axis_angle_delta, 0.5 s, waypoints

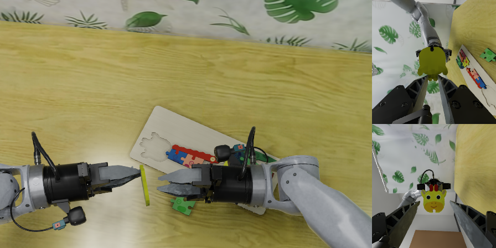R 300 89 197, -12 99 7, -5 7 -100, 62. L 318 142 202, 29 -95 -8, -3 8 -100, 19. Camera 100 27 1084, 34 4 -94, 11 -99 0

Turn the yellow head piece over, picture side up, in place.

right position: -0.7 2.0 0.5; rotation: 0.00 0.36 0.93 0.5; gripper: 6.2
left position: 0.0 0.0 0.0; gripper: 0.6
